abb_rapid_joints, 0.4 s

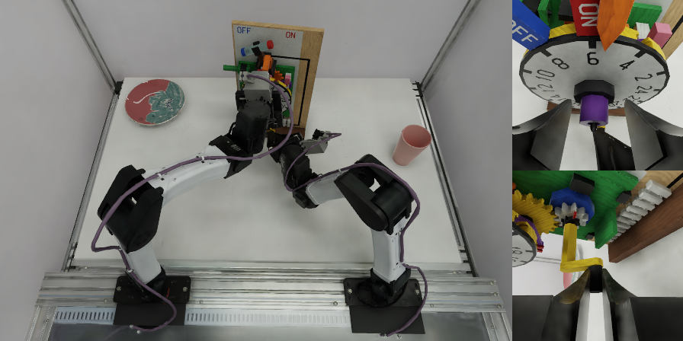R joints 41 116 50 55 34 70, 430 -19 122, 98 12 -16, -9 -44 -89, 14. L joints -44 101 74 14 -35 -13, 439 10 247, 97 -15 -18, -13 -98 12, 59. Camera -169 18 962, 49 2 -87, 1 -100 -1
T_ROB_R: MoveAbsJ [40.8,115.6,50.4,54.6,34.0,70.2], vmax, fine, tool0;
T_ROB_R: g_MoveTo 14.1;
T_ROB_L: MoveAbsJ [-44.2,100.9,74.4,14.0,-35.0,-13.4], vmax, fine, tool0;
T_ROB_L: g_MoveTo 59.2;

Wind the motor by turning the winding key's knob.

T_ROB_R: MoveAbsJ [40.7,117.3,49.2,52.8,33.3,70.0], vmax, fine, tool0;
T_ROB_R: g_MoveTo 0.0;
T_ROB_L: MoveAbsJ [-43.8,100.8,74.6,15.3,-34.1,-13.2], vmax, fine, tool0;
T_ROB_L: g_MoveTo 59.9;
